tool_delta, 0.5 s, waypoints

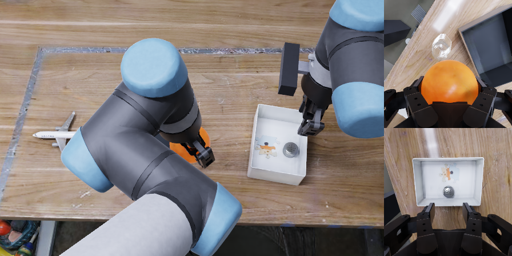R 225 638 369, 0 100 0, 19 0 98, 44. L -4 642 313, 15 98 11, -61 0 79, 71. Camera 796, 0 88 48, 100 0 0

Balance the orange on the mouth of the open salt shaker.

R500500501500500500499 L529484505500500500493
